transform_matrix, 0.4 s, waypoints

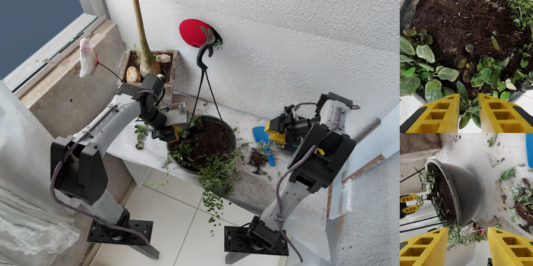R 330 -270 166, 15 79 -59, -12 -58 -81, 39. L 300 64 171, 5 -50 -86, -99 -11 1, 18. Camera -134 -42 861, 54 3 -84, 6 -100 1
right matrix: 0.981 -0.120 0.153 0.330 -0.195 -0.579 0.792 -0.270 -0.006 -0.806 -0.592 0.166; gripper: 0.039
left matrix: 0.097 -0.994 0.051 0.300 -0.858 -0.109 -0.502 0.064 0.505 0.005 -0.863 0.171; gripper: 0.018

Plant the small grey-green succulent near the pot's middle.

right matrix: 0.981 -0.120 0.153 0.330 -0.195 -0.579 0.792 -0.270 -0.007 -0.806 -0.591 0.166; gripper: 0.040
left matrix: 0.148 -0.985 0.094 0.299 -0.815 -0.175 -0.552 0.067 0.560 0.005 -0.828 0.194; gripper: 0.016
